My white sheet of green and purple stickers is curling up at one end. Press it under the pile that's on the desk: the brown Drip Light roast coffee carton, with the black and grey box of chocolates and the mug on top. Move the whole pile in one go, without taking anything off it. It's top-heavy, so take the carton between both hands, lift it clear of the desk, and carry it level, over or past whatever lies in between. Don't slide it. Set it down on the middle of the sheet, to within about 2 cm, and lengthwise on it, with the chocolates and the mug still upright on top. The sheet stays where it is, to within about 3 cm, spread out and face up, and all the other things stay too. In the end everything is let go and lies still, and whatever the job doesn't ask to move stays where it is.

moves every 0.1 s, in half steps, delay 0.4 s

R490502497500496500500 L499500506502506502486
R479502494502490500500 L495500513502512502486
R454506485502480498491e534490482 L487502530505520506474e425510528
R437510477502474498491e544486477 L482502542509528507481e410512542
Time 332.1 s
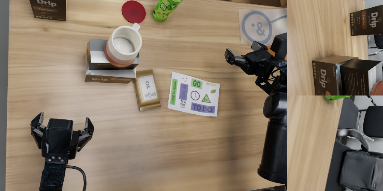C570 R633661332476558578594496532107e632627207 L497666267507561579600500491107e491601145

R449512477502480496493 L484502536507524507488
R447512478500482498493 L484502536505518506482
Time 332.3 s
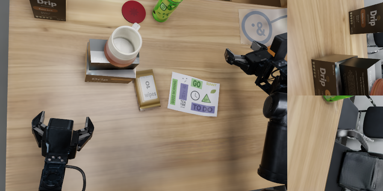C570 R632660331475558578594495534107e632627207 L498666268509560579599500488100e489601146

R435510477502480498494 L484502542507522505485
R427508476502478498495e523490489 L479502549507524507489
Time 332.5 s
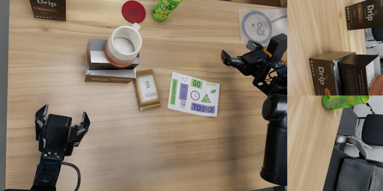C570 R627661330469557576591495541103e635626205 L497666271515559580598501480085e483602149

R448508482500486498500e525490493 L484502534505516506500
R450508481502484498495 L486500536506516503485
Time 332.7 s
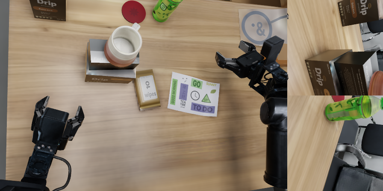C570 R622662328465557574588494547098e637625204 L496666274520557579596504473076e476603152

R437510479502480498495 L488502539506520503485
R427514474502476498500 L483502548507524507489
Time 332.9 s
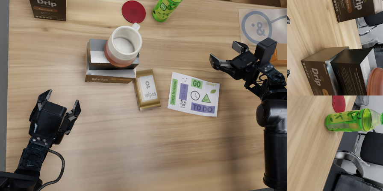C570 R615663326460556572585493553094e638624203 L495666278526556579593506465065e472605156

R454508483502486500500 L489502531505516506500
R454510483500486500494 L491502531505516506484
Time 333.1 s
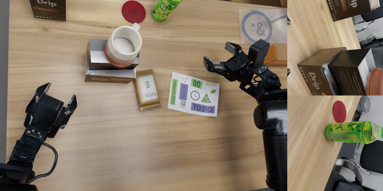C570 R610663325457556570582492557093e641624202 L493666282530555578591508459062e468606160

R442512480502480498494 L494506535504524504485
R435510479502476498500e513496513 L488502541507524505489
